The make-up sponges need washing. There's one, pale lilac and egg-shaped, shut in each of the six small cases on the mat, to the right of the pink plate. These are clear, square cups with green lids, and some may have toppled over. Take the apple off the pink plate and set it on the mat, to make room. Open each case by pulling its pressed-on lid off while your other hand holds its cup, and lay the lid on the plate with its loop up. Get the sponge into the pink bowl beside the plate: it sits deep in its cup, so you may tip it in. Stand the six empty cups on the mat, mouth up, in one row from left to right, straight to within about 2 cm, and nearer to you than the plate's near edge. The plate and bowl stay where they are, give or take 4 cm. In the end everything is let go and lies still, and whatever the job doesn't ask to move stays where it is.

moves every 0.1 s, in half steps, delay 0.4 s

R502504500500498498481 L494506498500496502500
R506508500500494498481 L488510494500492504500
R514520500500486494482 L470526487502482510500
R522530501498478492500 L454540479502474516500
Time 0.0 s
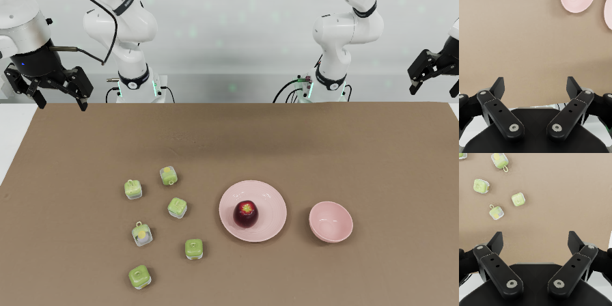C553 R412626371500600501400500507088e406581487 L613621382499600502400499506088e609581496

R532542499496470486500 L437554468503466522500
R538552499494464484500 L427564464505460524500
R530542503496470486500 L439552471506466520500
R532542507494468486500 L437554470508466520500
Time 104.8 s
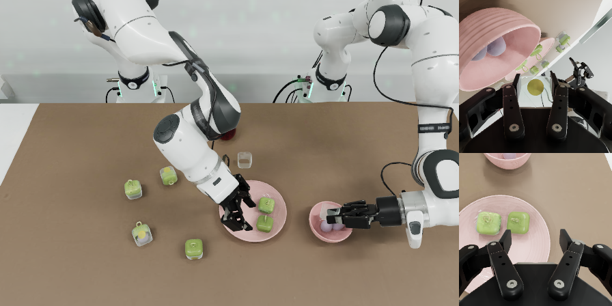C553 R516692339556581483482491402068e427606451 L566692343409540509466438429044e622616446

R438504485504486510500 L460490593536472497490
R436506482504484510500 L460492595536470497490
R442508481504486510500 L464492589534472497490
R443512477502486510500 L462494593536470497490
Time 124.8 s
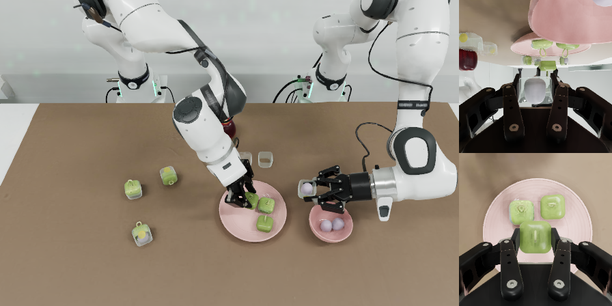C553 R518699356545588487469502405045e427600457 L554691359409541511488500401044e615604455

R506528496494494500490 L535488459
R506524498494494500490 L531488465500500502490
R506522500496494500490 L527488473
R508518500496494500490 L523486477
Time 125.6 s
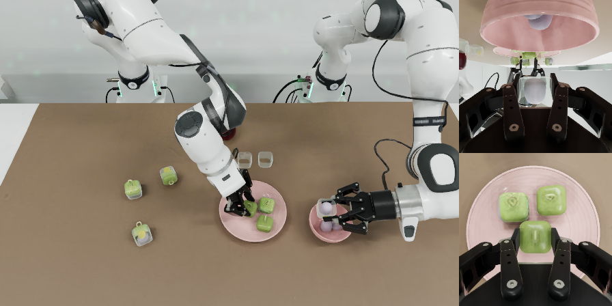C553 R517708355545589488469502405045e428604453 L564691345409540508492500400044e619613448

R508512502496494500490 L516486488
R508510504496494500490 L514486492456520505490
R508506504496494500490 L510488498412538508490
R508504504496494500490 L508486500382552511490
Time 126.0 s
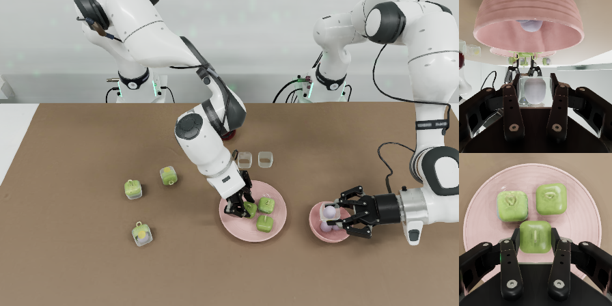C553 R517709354545589487469502405045e429605452 L566690342409540507492501400044e620615447

R508504504496494500490 L506486502402544512490
R508504504496494500490 L506486500394546511490
R508504504496494500490 L506488498382552513490
R508504504496494500490 L506488496368556515490
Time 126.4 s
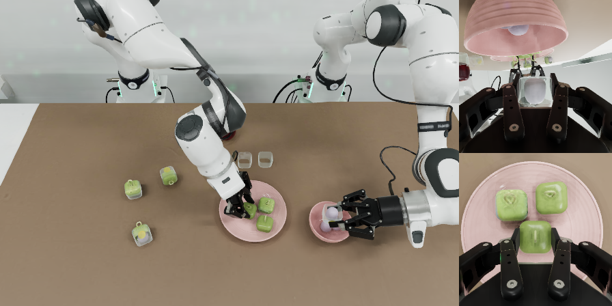C553 R517710354545589487469502405045e429605452 L567690341409540507483478404044e620616446

R508504502 L504490494396542511490
R508502502 L504490494392544511490
R504502502 L504490496380550513490
L502490496368556513490
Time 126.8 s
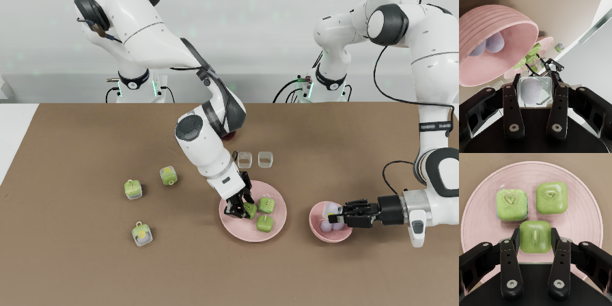C553 R517710355545589488470502405045e429605452 L567690342409540508464432437044e622616446

L504490496396544511490
L504490496392544511490
L504490496380550513490
L502490496366556513490
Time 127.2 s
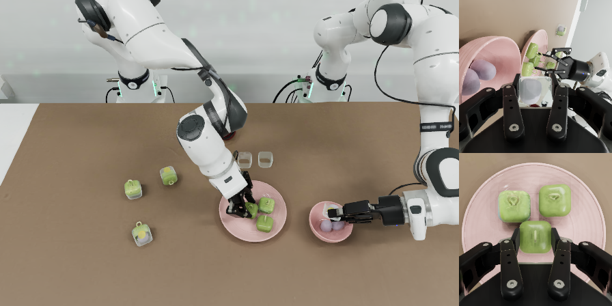C553 R518710355545588487472501404045e429606452 L568690342409540508459409493044e623617446

L502490496396542511490
R500500502500502500514 L502490496392544511490
R500500502500502500509 L502492498380550513490
R500500502500500500509 L502492500404540510490
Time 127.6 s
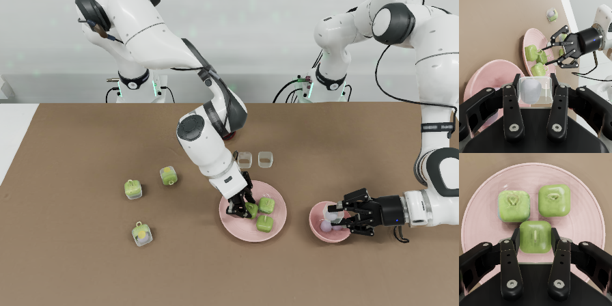C553 R518710355545588487472500404045e429606452 L568690341409540508470421553044e625617446

L502492500440524509490
L502492500470512505490
L500492500484506504490
L500492500488504502490
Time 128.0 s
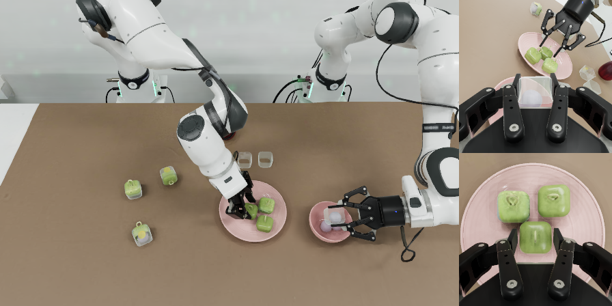C553 R518711355545588487471500404054e430606452 L568690341409540508491461592044e627617447

L500492500490502502490
L500492500490502502490
L500492500492502504490
L500492500492502504490
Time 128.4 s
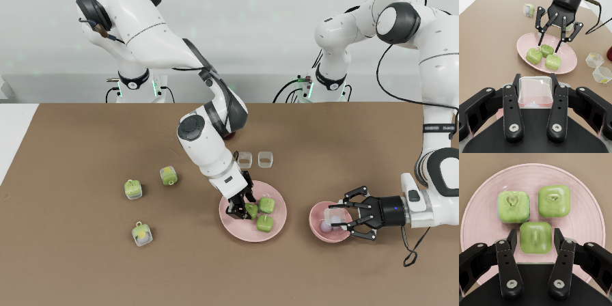C553 R519711355545588487472500404054e430606452 L568690341409540508498476597044e627618447

L502492500492502504490
L502492500492502504490
L502492500492502504490
L502490500492502504490
L500490500492502504490
L500492500494500502490
L500494502
L500494502
